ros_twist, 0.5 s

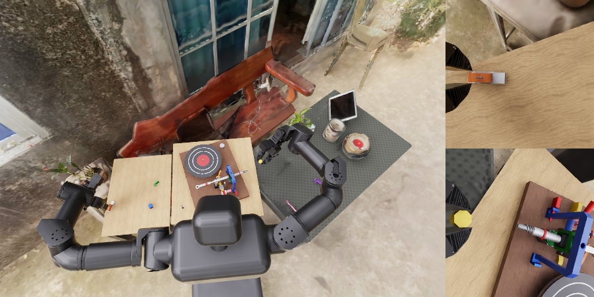R 439 -262 158, -23 39 -89, 85 53 1, 20. L 283 629 75, 3 -1 -100, -34 -94 0, 16. Camera -93 -20 1300, 49 -3 -87, -9 -100 -2

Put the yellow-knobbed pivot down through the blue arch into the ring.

right_twist: {linear: {x: -0.046, y: 0.069, z: 0.050}, angular: {x: 0.14, y: 0.13, z: 0.16}}
right_gripper: {position: 0.000}
left_twist: {linear: {x: 0.000, y: 0.000, z: 0.000}, angular: {x: 0.00, y: 0.00, z: 0.00}}
left_gripper: {position: 0.015}
